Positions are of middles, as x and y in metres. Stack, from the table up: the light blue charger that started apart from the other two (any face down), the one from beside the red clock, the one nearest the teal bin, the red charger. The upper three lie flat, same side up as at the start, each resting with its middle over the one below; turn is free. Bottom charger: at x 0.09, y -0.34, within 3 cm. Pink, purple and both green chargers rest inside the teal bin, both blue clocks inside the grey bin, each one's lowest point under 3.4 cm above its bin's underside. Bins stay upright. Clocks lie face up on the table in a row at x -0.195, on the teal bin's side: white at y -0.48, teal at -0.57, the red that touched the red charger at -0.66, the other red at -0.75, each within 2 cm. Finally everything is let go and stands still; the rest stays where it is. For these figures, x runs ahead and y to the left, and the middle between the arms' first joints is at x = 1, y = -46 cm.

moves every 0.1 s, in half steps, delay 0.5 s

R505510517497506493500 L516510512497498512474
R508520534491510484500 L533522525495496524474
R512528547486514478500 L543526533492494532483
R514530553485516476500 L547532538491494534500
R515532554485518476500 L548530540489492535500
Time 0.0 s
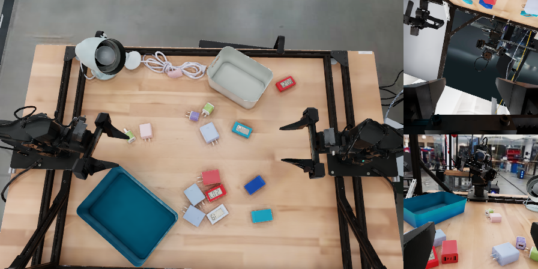C574 R551702301400502496496494600080 L447701296597500477523524594080

R515532554485520476500 L548526540490490533500
R514532553486520478500 L549530537491490534500
R513532555488520477500 L550532539492488536500
R514532557488522477500 L548534540492488536500
R515532554486522478500 L548534540491486534500
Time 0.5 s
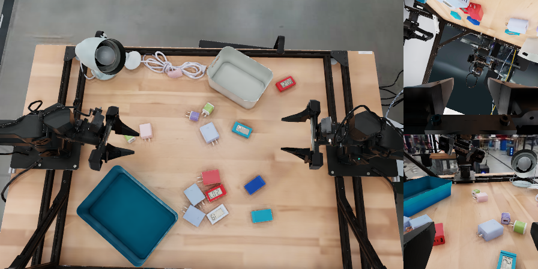C574 R553708311402517506507503600080 L455706303596520481512533594054

R515534554486522478500 L547534543491484534500
R515532554488522477500 L547534543494484536500
R515532554489524479500 L547532543494482536500
R516532556489524481500 L548532540494482536500
R516530556489526481500 L546532541495482533500
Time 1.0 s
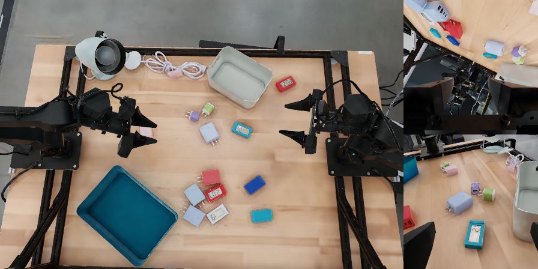C574 R557716326411540522528512595080 L468715314585550487489542590054

R516524556492526482500 L546534541497482532500
R516526556492526482500 L547532543497480532500
R518532556492526482500 L546532541497478534500
R517532554490528482500 L544532542497478534500
R518532556489528481500 L544532542499478533500
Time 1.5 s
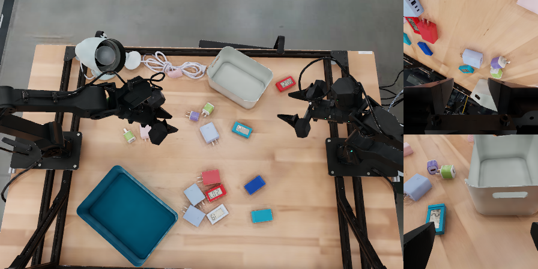C574 R561724338423556532547515587080 L479722323570572495465540585054

R519530557492528482500 L546530541501478532500
R516530552495526483500 L541530539500478530500
R511520535497518488500 L526520525500486520500
R508514527496514491500 L522516521500488515500
R509516525496514491500 L522516521502490514500
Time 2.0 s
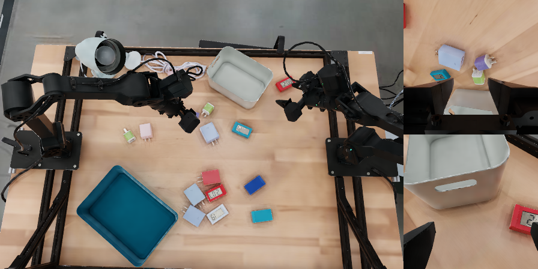C574 R565732352443571541568512573080 L491730333546589503441528576054

R509516525499514492500 L522516521502490514500
R509514520499512494500 L516514517501490513500
R506508515498508496500 L511510510501494508500
R505506511498506496500 L510506509501494506500
R502506510498506496500 L508506509501496506500
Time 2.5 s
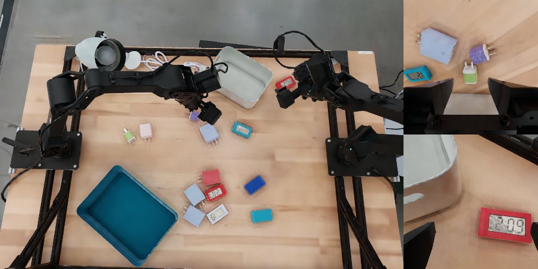C574 R567737362459579547580506560080 L499736340526596509427514567054

R502506510498506496500 L508506508501496506500
R504504509 L507506506502496505500
R503504507499504498500 L507506506501496506500
R503506507 L507506506500496504500
R501504506499504498500 L507506506500496504500
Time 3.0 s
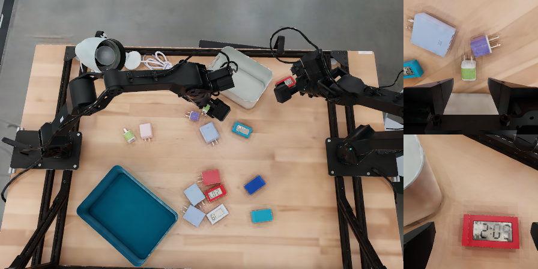C574 R569740366468581549585502552080 L503738344517598511422506562054

R502502504 L503506503
L500504500
hold
hold
hold
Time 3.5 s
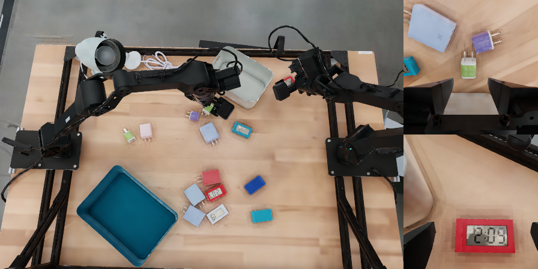C574 R570741368470582549587501550080 L505739345513598513420503560054

R504516498 L501516497
R505528498 L501524493
R507532495 L500526491501502502500
R505522498 L501518493
R501518497 L502516499
R500514500 L500514500
R502514499 L500514500
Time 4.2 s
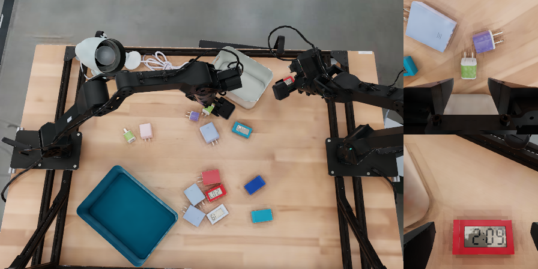C574 R570743368471582550587501548080 L505741345511599513419502559054

R502512499 L500510500
R501512497 L500510500
R499512498 L500510500
R500512500 L502510499
R500508500 L500508500
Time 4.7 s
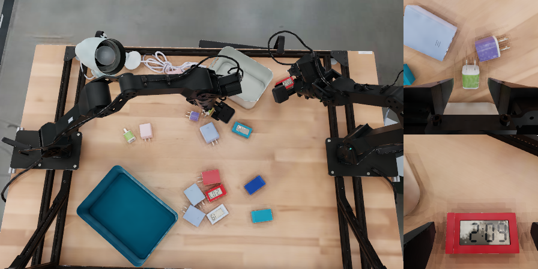C574 R571748368471582550588501548080 L505746344511599513420501559054

R502504499
hold
hold
hold
hold
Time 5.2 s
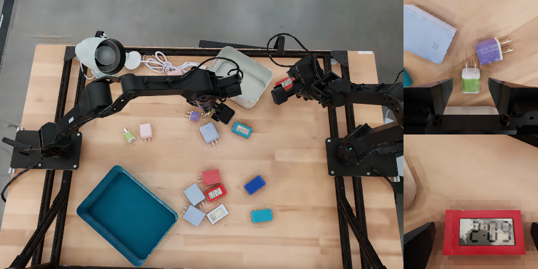C574 R571750368471582550587501549080 L505748344511599513420501559054

R502498499499500498460 L499498498500500500460
R500498500499500498460 L500498500500500500460
R498496501500500500460 L502496499500500500460
R498496501500500500460 L501496502499500498475
R501484488499494494460 L497476497500502500475
R500472476498486490460 L495458493500506500475
R499476459495476485490 L491448480500510500490
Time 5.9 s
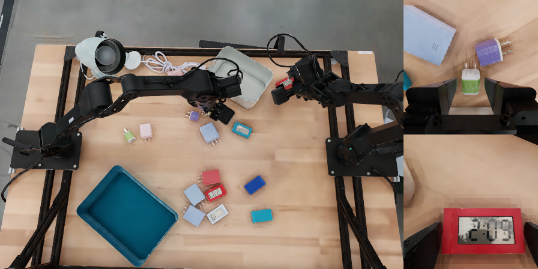C574 R571751368472583549588501548060 L505749344511599513420501559026

R498486446494468481490 L484450470500512500490
R498492442493466479490 L481458458498514501490
R498494442493466479490 L479464452499514503490
R500496441492464482490 L476468451499514503490
R499496439492464482490 L474472450501514502490
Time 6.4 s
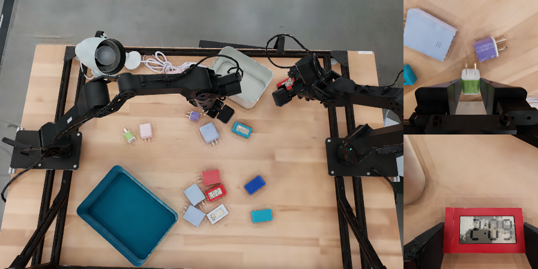C574 R571747365473584547584497554060 L504743343511599513421501561026

R499496439493464484490 L475476448500514500490
R499498439493464484490 L475478443500514500490
R500498441492462486490 L475480443500514500490
R498498440492462486490 L473482444498514501490
R499498439491462489490 L473486444498514501490
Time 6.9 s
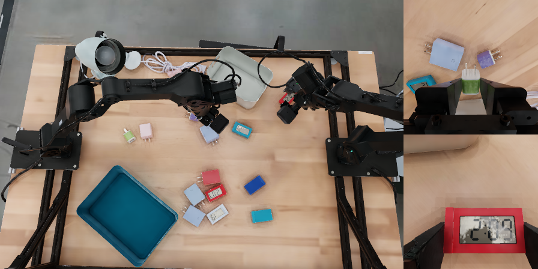C574 R571745350475591533563489577060 L500733333512599511429501570026

R499498439491462489490 L473486444500514500490
R500498441492462491490 L473488444500514500490
R499496439492460491490 L474488441500514500490
R501498438492460492490 L473490444500514500490
R499498439490460493490 L474490441500514500490
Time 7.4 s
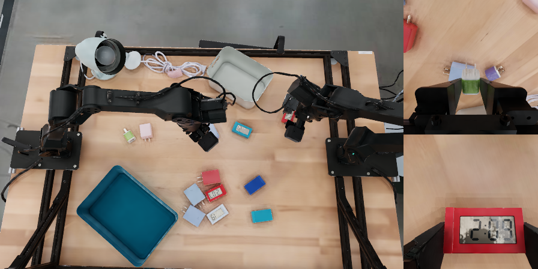C574 R571745335478596519534489593060 L494728319513599509437501578026

R499498439490462493490 L473492444500514500490
R499498439491462495490 L475494443500514500490
R501500438489460496490 L472496442500514500490
R502500440488460497490 L474496441500514500490
R501498438488460499490 L472496440500514500490
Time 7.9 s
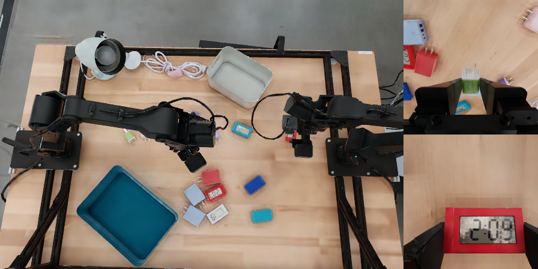C574 R571744320481598505501495600060 L487725305514599507448501586026

R499498439489462500490 L472496442500514500490
R501500438489460500490 L472500442500514500490
R502500440490460502490 L474500441500514500490
R502500440490462502490 L472502442500514500490
R499498439489462505490 L472504442500514500490
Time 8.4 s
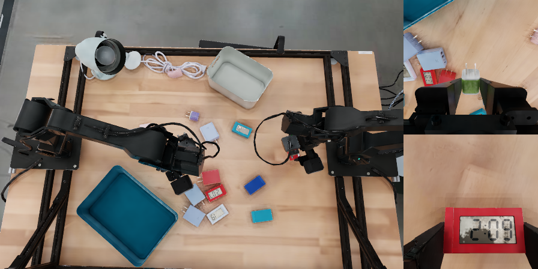C574 R571744306485598490467504594060 L480723290515599505459501591026

R501500438487462506490 L472506442500514500490
R502500440487462506490 L473506444500514500490
R502500440488462507490 L473508444500514500490
R500500441488462507490 L472512442500514500490
R502502440488462507490 L473518444500514500490
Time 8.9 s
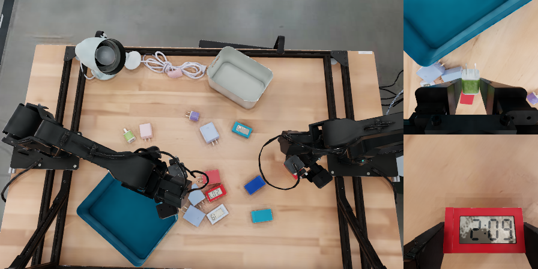C574 R571744291489597477438511578060 L474723276516599503471501596026

R500500441487462510490 L474522446500512500490
R500502441486464513490 L477532453500512500490
R502502440486464513490 L481540458501514497490
R502504440486464513490 L490552478502508499490
R502504445488466512490 L498556495
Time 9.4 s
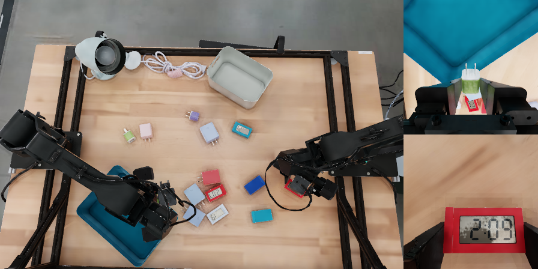C574 R571745275493592462414514549060 L466726260517599501484501599026

R500502465491480510490 L501538502
R501502471492484508490 L498528501
R502506471492482508490 L500526500
R503506468492482508490 L500528500
R500504476494486507490 L499520498
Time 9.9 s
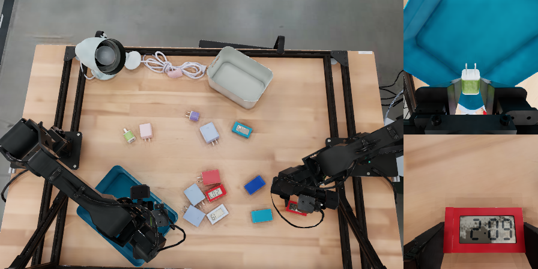C574 R571745261497587450403509522060 L463735252517598500492501600026

R501508488497492503490 L500516500
R500510496 L500516500
R504512498 L498514501
R502510499 L498512501
R503510501500498500490 L500512500
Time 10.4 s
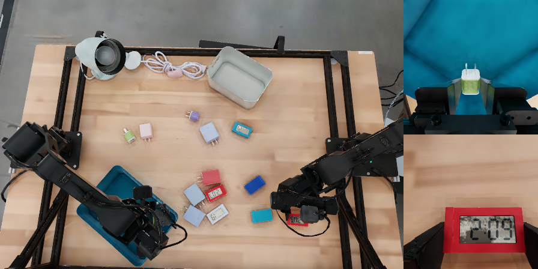C574 R571747253498583444400502506060 L463742253517598501491501600026

R502508499 L499510498
R502508499 L500510500
R500506500 L498508501
L498504501
hold
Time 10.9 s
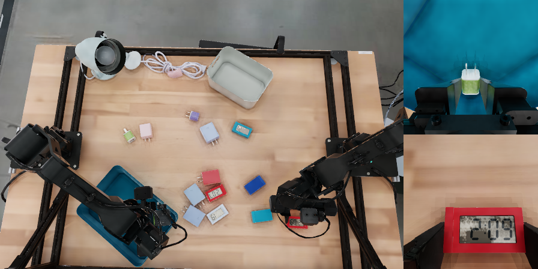C574 R571749252499582443400500503060 L463746253517598501491501600026

hold
hold
hold
R500488500500500500514 L500478500500500500540
R500476500500500500511 L500454500500500500540
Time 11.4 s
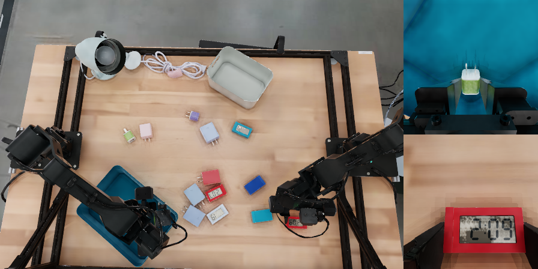C574 R571750252499582443400500503060 L463747253517598501491501600026

R496474500504508494509 L502434499497500499540
R492480501508516488500 L498432501500500500521
R489484500510520487500 L504432509500502500507
R487486501510522487500 L505436517501504502500
R486488502510522487500 L513454540501506502500
R484490503511522486500 L518468556501508502500
R484490503511522486500 L523484567502508504500
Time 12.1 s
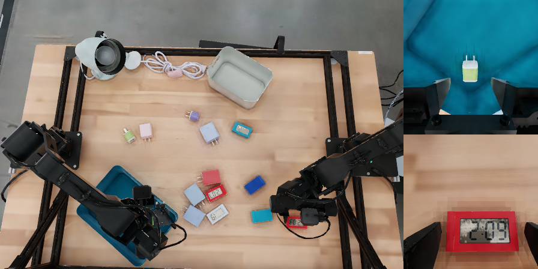C574 R571746252500584445400505507070 L462737252517599500491501600069

R484490503510522489500 L521490567502510504500
R485492505510522489500 L521498567502510504500
R483494505510522489500 L522502569502508504500
R482494504510522489500 L521504567502508504500
R484492503510522489500 L521506567502508504500
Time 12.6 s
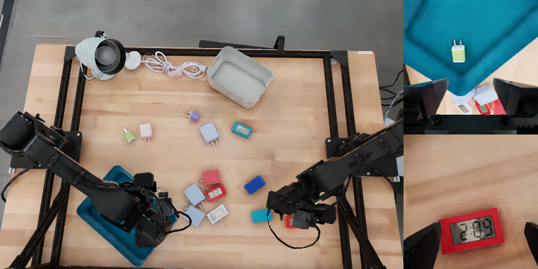C574 R568743253500588452404513525070 L465727261516599500496501600071

R484494503511522491500 L523508567502510504500
R482496504511524491500 L521510567502510505500
R482496504511524491500 L522510569502508504500
R482494504509524492500 L523510567502508504500
R482494504509524492500 L521512567502508504500
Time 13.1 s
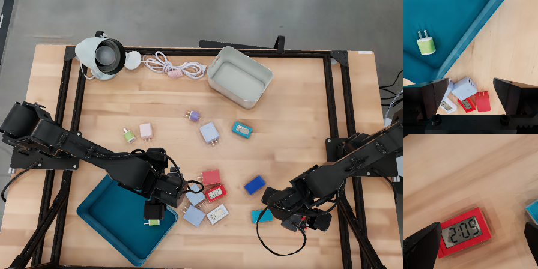C574 R564742253501592460412519544070 L471726278513599500503500600071

R482496504509524492500 L522510565502510504500
R482496504510524493500 L523510567500510504500
R484496503512524493500 L523510567500508504500
R482498504512524493500 L521512567502508504500
R482498504511524495500 L522512565502510504500
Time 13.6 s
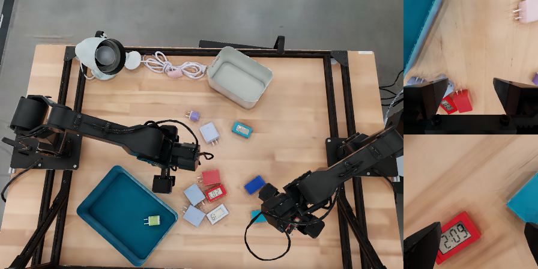C574 R560740254501595469424521562070 L476729294509600500511499599071

R482498504511524495500 L523510567501510502500
R480498504511524495500 L521512567502508504500
R480498504509526496500 L521512567502508504500
R482498504509526496500 L520510565500508504500
R482500504512524497500 L522508565500510504500
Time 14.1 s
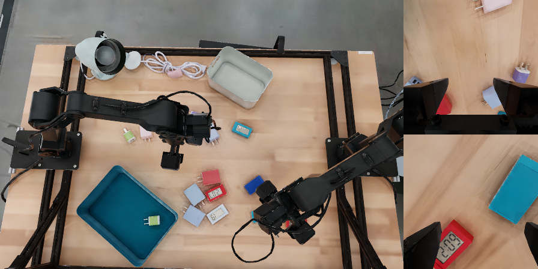C574 R555740255502598478440519578070 L481732311506600500519499598071

R483500505510522498500 L520508561499508503500
R488500503506516499500 L513504540
R490500502506514499500 L510504533501504502500
R490500502506512499500 L511504530
R493502503506512499500 L509502531501506502500
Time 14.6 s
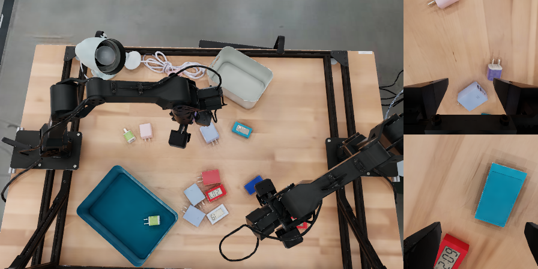C574 R551740256502599487459513590070 L487735327503600499526500597071

R492500501504510498500 L507502525
R496500500502506499500 L505500517
R494500501503508501500 L505502515501502502500
R495502502504508500500 L504500514
R495502502504508500500 L503500512
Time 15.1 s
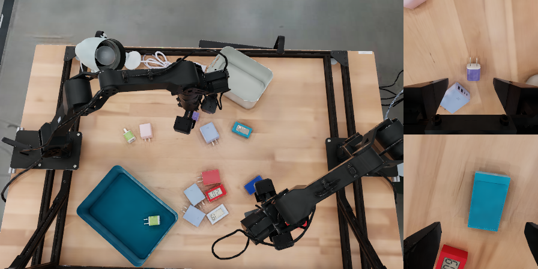C574 R548740256502600493472507596070 L490736337501600499530501595071

R495500502502508499500 L503500512
R494500501502506499500 L504500509
R496500500504506500500 L502502510500502500500
R496500500504506500500 L502502510
L501500506
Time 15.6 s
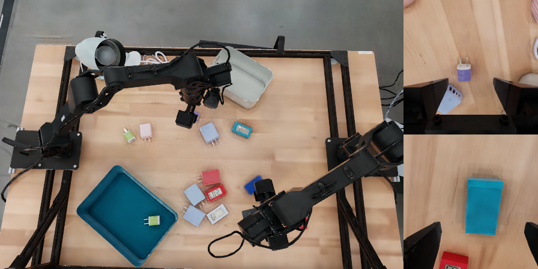C574 R547740257502600496479504598070 L491736341500600499533501595071

hold
hold
hold
R500524500500500500494 L499510478501500502494
R500548500500500500494 L499522457501500502494
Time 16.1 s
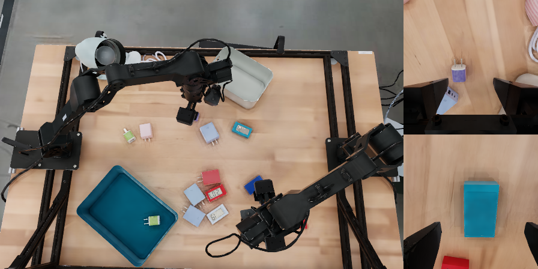C574 R546740257503600499484502599070 L492737343500600499533501594071

R500550500500500500489 L499540463498500501489
R500536500500500500489 L502550484499500498489
R500524500500500500489 L501542497500500500489
R500522500500500500489 L499532498500500500489
R500510500500500500489 L500522500500500500489
R500502500500500500489 L497520499500500500489
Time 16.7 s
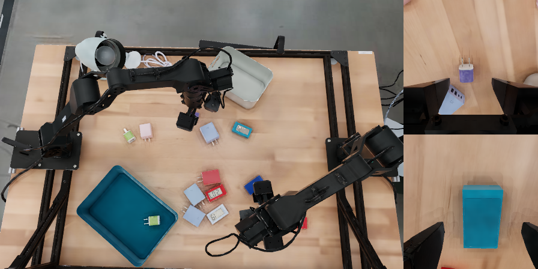C574 R546746257502600499484502599063 L492740338499600499534501594065

R500498500500500500489 L500508500500500500489
R500496500500500500489 L500502500500500500489
R499480512500502500489 L500498500500500500489
R497462523500504500489 L499498498500500500489
R496462545500506500494 L494480492500500500489
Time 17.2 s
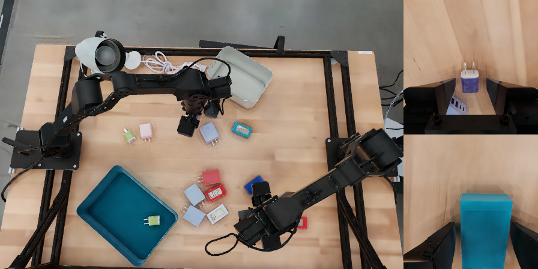C574 R546751257502600499484502599043 L492748337500600499534501594045

R495470559500508500494 L487466486500502500489
R496476565500508500494 L475460474500504500489
R497476567500508500504 L467468464500506500494
R497478567500508500500 L462472458500506500494
R497478567500510500500 L462472458500506500494
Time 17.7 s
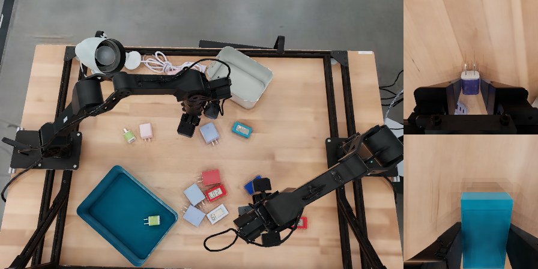C574 R545747260503600499486502599033 L492748337500600499534501594027

R495480568500510500500 L461472456498506501504
R497480567500508500500 L461474456498506501500
R497480567500508500500 L461476456500506500500
R495480568500508500500 L460478454500506500500
R495482568500508500500 L460478454500506500500
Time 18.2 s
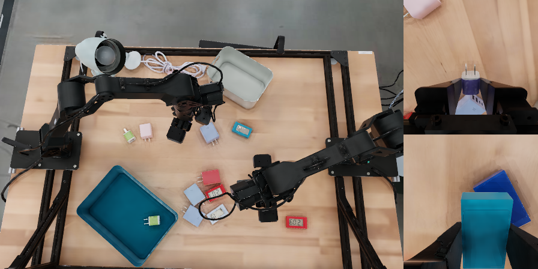C574 R544740276502600498494502600033 L485740329499600499538501593026

R495480568500508500500 L461476456500506500500
R495482568500508500500 L458480455500506500500
R495482568501508502500 L460480454500506500500
R495482568500508500500 L460482454500506500500
R493482569500510500500 L458482455500506500500
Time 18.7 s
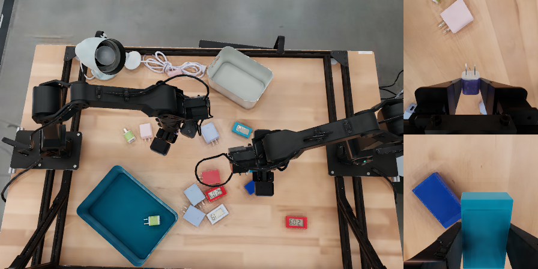C574 R542735295502600498502502600033 L474733317499600499543501590026

R495484568500510500500 L458486453498506501500
R495486568500508500500 L458486453498506501500
R494484570500508500500 L458488453500506500500
R494484570501508502500 L457490451500506500500
R496486570501508502500 L459494450500506500500
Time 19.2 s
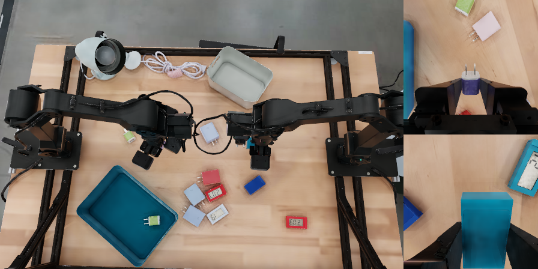C574 R541731310502600498509502600033 L465728307499600499548501588026

R495488568500508500500 L458494453500506500500
R496490570502508499500 L458498453500506500500
R494490570502508499500 L458502453500506500500
R494492570500508500500 L457508451498506501500
R494494570500510500500 L459510450498506501500
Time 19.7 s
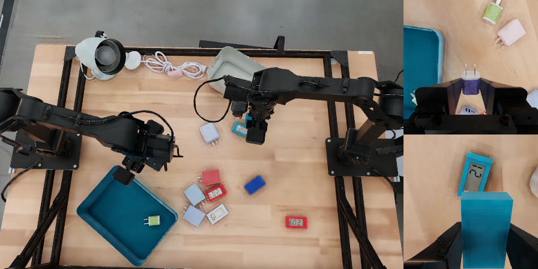C574 R540727327501600498517502599033 L455725295499600499552501585026

R494498570500510500500 L459520452500506500500
R494500570500508500500 L461526456500506500500
R494510566500508500500 L465536461500506500500
R494518566500508500500 L469542465500506500500
R495542544 L476550471497506499500
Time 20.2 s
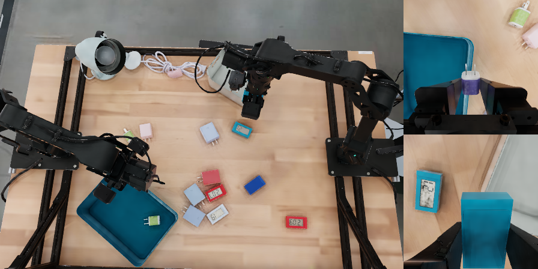C574 R538725345501600498524501597033 L444725284499600499557501582026

R496554521501504502500 L480552478500504500500
R500542504 L488534488
R499532503 L492530492500504500500
R498530501 L496532495
R502532499 L496534495
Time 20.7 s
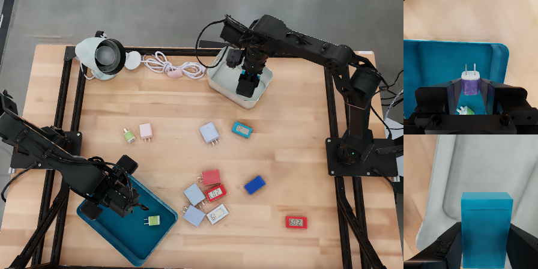C574 R537728361502600498531501595033 L435733274499600499561501579026

R500524500 L497524497500502500500
R500520500 L499518498
R500516500 L500514500
R500514500 L500510500
R500512500 L501508502
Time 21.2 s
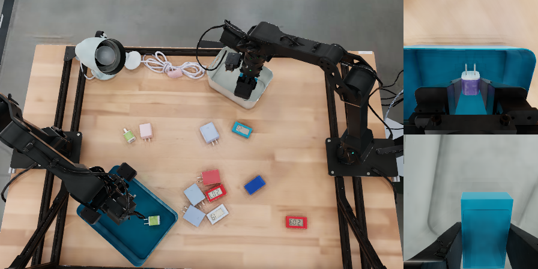C574 R537738363501600498532501595033 L433743271499600499564501577026

R500512500 L498508501
R500512500 L500508500
R500510500 L500508500
R500510500 L500506500
R500506500
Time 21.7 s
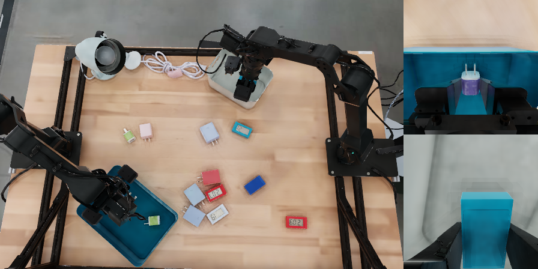C574 R537742363501600498532501595033 L432746271499600499564501577026

hold
hold
hold
R500480500500500500521 L499480503500504500529
R500462500500500500521 L501458502500506500529
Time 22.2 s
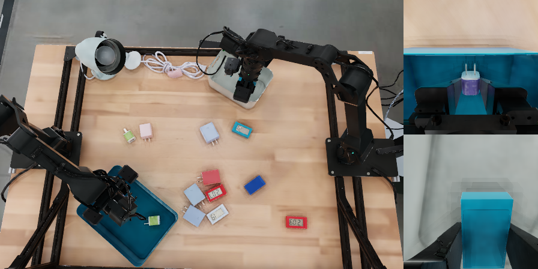C574 R537745363501600498532501595033 L432748271499600499564501577026

R500444500503502501515 L505440507500512500520
R501438497503506501500 L504434514500516500500
R492438492507514506500 L510434522499520498500
R486440484510520507500 L511438530500520500500
R479450472512522508500 L513448540502520499500
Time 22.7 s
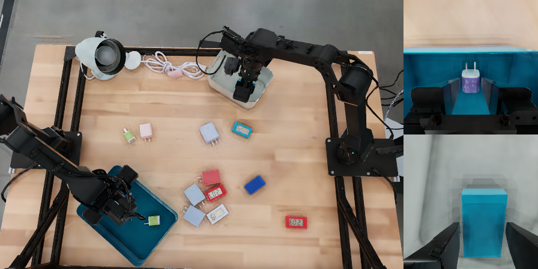C574 R536743363501600498532501595045 L433746271499600499565501576042

R473458464512522508500 L516454547502520499500
R465476456512522508500 L520466557502520499500
R462486453510522509500 L522474560500520500500
R461498452511522510500 L522486565500520500500
R461504452509522511500 L523492567502518499500
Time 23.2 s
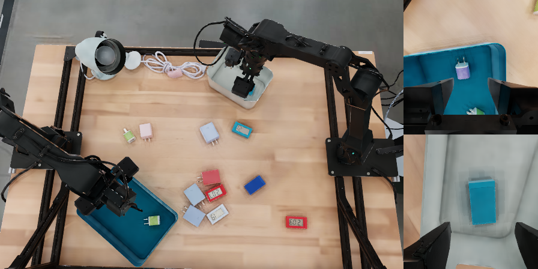C574 R535728361498600503542498591053 L434731276499600499575501566053

R463512451509522511500 L522502565502518499500
R461516452509524511500 L522506565502520499500
R462520453509522511500 L522514565501520502500
R463522455509522511500 L522518565501520502500
R465526454510522513500 L521524563502520499500
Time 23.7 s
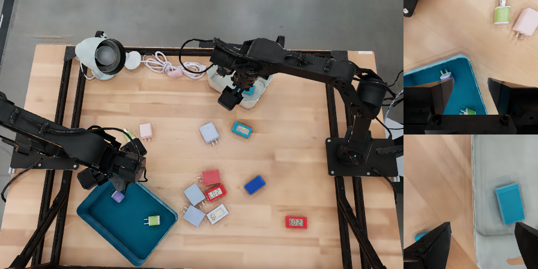C574 R526724350492599515558493581053 L439724291498600500586501552053

R465528456510522513500 L519526559502520499500
R465530456508522514500 L519530559501520502500
R470530461506520513500 L519530553500518500500
R481520476504512509500 L513520536502512499500
R485516480503510507500 L509518525502510499500
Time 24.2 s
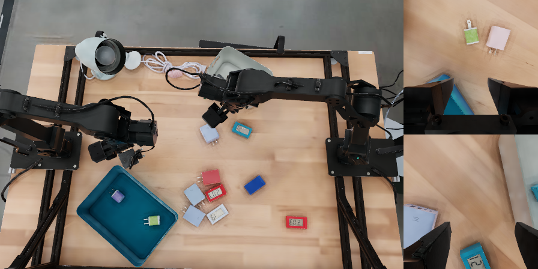C574 R515729337486595526575493565053 L445727308498600500594501535053

R485516480505510507500 L509520525500510500500
R485518480505510507500 L509518525500510500500
R488514483502508505500 L507514521500508500500
R493512490502506504500 L505510515
R494510492 L503510512500504500500
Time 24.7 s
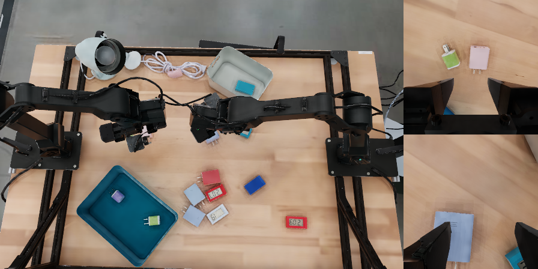C574 R509735329482592533584497554053 L449733319499600501597501523053

R495508493501504502500 L504508509
R495506493 L503508507
R493504494502504504500 L501508508501502502500
R495506493 L503506507500504500500
R495506493502502504500 L501506508
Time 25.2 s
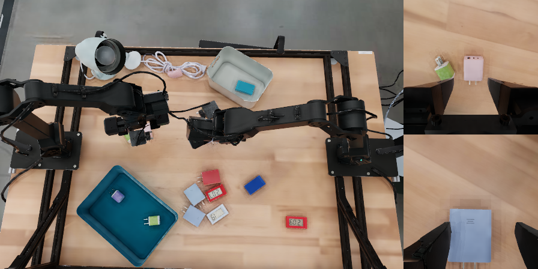C574 R506738325480590537587499549053 L450737324499600501598501517053

R498506495 L502506505500504500500
R499504498 L502504504
hold
hold
hold
